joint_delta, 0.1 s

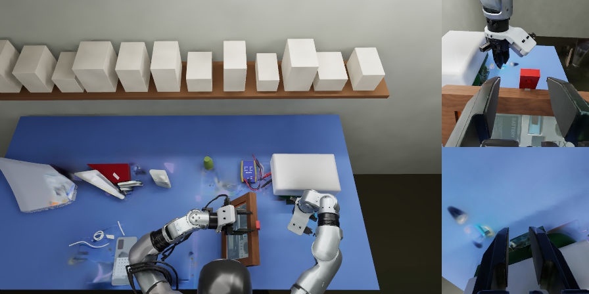R joints -96 -59 90 57 -8 -71 63, 315 -243 87, -1 -1 -100, 47 88 -1, 19. L joints -69 52 -39 -20 -71 36 -27, 253 -60 215, 6 -97 -24, -100 -6 1, 46. Camera 49 15 1095, 46 2 -89, 4 -100 -1

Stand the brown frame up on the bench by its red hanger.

R500500500500500500500501 L545607559487475474399499
